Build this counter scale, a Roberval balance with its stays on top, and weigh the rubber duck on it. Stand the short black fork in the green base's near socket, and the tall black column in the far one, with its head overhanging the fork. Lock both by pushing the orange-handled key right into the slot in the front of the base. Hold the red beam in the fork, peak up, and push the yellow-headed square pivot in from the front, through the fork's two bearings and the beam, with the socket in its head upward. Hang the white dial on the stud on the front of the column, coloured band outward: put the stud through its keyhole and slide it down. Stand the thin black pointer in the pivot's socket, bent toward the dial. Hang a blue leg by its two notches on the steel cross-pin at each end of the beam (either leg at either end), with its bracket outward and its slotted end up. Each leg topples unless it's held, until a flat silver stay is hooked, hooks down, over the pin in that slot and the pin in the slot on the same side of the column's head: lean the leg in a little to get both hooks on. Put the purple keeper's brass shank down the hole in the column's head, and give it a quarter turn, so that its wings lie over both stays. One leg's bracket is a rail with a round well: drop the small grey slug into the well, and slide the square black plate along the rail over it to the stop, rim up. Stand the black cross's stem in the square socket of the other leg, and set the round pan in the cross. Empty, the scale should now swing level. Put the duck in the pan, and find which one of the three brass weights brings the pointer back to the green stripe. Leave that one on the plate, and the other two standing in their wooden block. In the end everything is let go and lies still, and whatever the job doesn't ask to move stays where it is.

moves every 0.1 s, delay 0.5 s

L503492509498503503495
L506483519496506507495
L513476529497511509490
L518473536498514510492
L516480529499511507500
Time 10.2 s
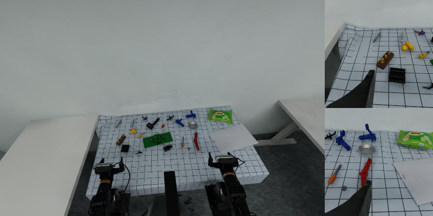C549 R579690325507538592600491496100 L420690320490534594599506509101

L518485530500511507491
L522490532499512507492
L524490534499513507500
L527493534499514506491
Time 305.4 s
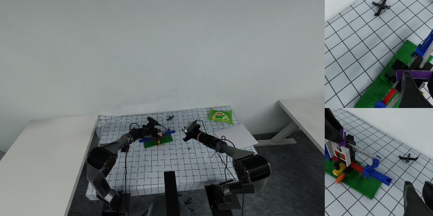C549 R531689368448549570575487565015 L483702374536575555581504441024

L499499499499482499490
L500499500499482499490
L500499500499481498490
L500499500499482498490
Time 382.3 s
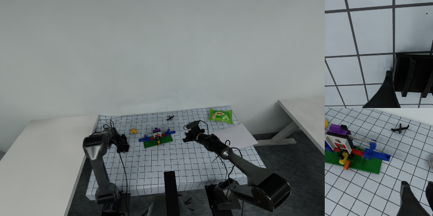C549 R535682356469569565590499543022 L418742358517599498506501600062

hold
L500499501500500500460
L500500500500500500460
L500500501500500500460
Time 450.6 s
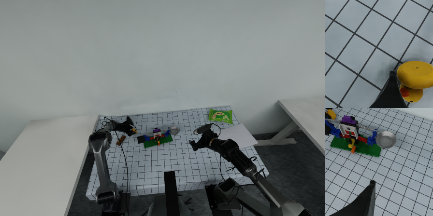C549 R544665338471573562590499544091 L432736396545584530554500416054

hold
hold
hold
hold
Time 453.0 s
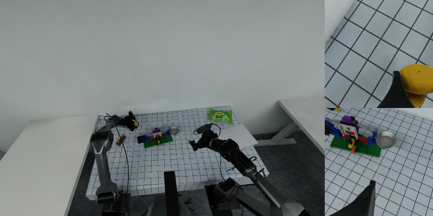C549 R544665338471573562590499544091 L440723405544582537553509415046

L553458501506505499490
L550465497505504499490
L545471494504504499490
L540475494503504499490
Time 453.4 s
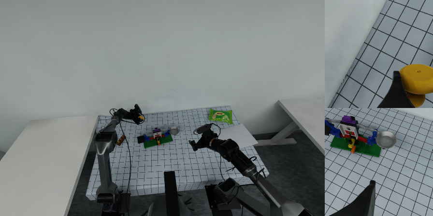C549 R544665338471573562590499544091 L457707412546577543548520414046

L538478492502503499490
L539480490502503500490
L539484487501503500490
L539487484500503500490
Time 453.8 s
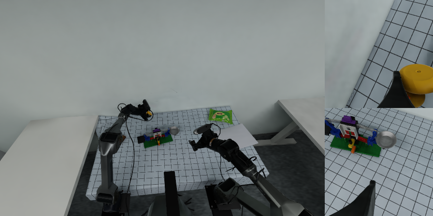C549 R544665338471573562590499544091 L472699412549575544544522413046

L539490483499503500490
L537491483499503500490
L536496480498503500490
L535503477496503501490
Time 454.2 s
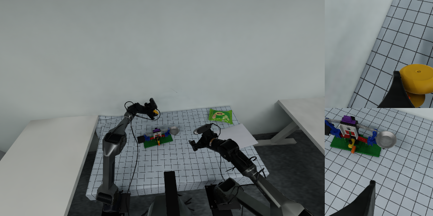C549 R544665338471573562590499544091 L485694410552574543541523412046

L532507477496503501490
L529512475495503502490
L527516473494503503490
L523518474494502504490
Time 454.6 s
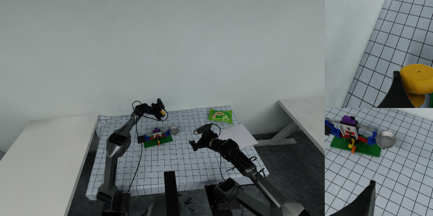C549 R544665338471573562590499544091 L498692405554574540539521410046

L520524472493502505490
L517528470492502505490
L512524475493501505490
L508524478494501505490
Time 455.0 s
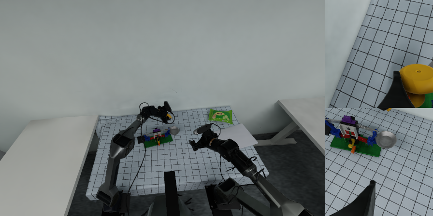C549 R544665338471573562590499544091 L509694398555576535536516408046

L505523482495501504490
L502519486496501503490
L500519491498501503490
L500518495
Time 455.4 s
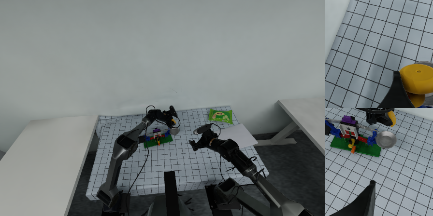C549 R544665338471573562590499544091 L517701389552581527534510406046

L500515497
L500513499
L500511500
L500510500
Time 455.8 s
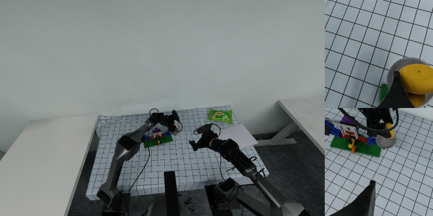C549 R544665338471573562590499544091 L518708384550584522532506406046

L500508499
L500509499
L500509500
L500509500
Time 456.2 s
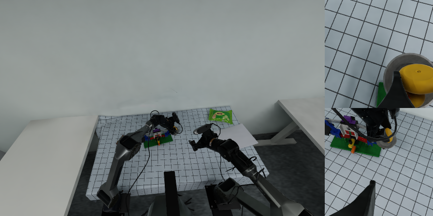C549 R544665338471573562590499544091 L518712384549584522533506406046

L500507500
L500504499
hold
hold
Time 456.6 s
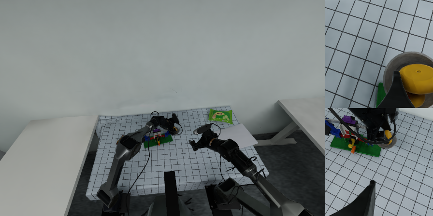C549 R544665338471573562590499544091 L518714384549584522533506406046

hold
hold
hold
hold
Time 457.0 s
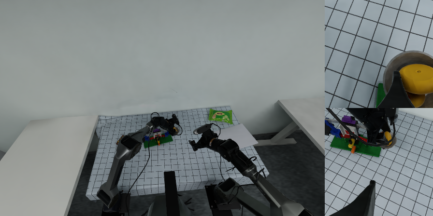C549 R544665338471573562590499544091 L518716384549584522533506406046

hold
L501498500
L500498500
L500498501500500500514
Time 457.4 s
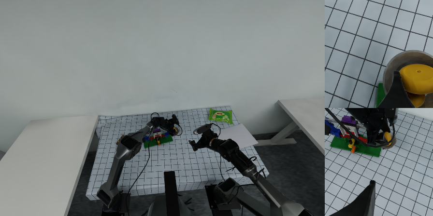C549 R544665338471573562590499544091 L518717383549584523532506406046

L500498501500500500513
L500498501500500500511
hold
hold
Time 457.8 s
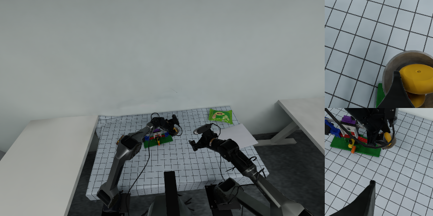C549 R544665338471573562590499544091 L518717383549584523532507406046

hold
L494489498
L487481496
L480473495499499500500
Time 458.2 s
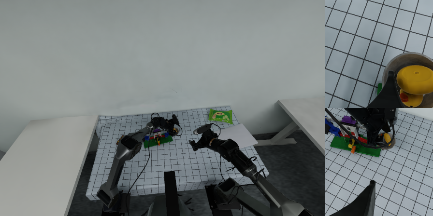C549 R544665338471573562590499544091 L518717383549584523532507406058

L475472495499497500500
L467470497501495500500
L462469498502494500500
L455466498503493501500
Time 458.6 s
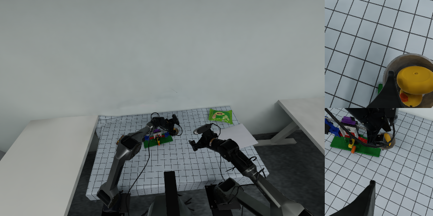C549 R544665338471573562590499544091 L518713383550584523532507405058

L451464499504492501500
L445466498504490501500
L441469496503489501500
L444478496502489502500
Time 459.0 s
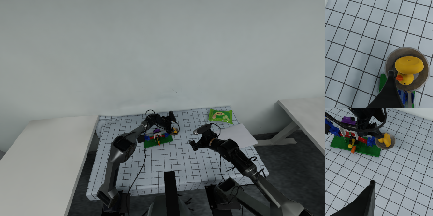C549 R544665338471573562590499544091 L510701381550582526535508407058

L449485496501490502500
L453490496500490503500
L452495495500490503500
L451498495499489503500
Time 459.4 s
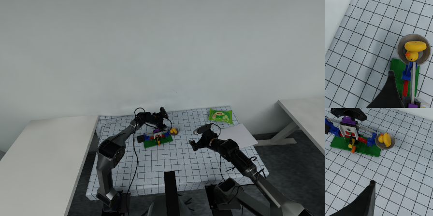C549 R544665338471573562590499544091 L494688380547580536543514411058

L451500495499489503500
L466502497499492502500
L465505497498492503494
L461508497497491503494
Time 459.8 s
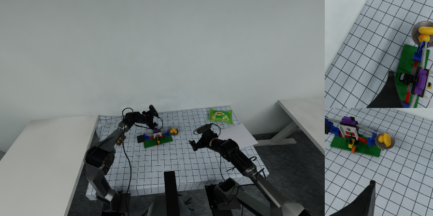C549 R544665338471573562590499544091 L479681379542580543552518417058

L453510497497489504500
L465509496497491503500
L466512496496491503484
L463515497495490503484
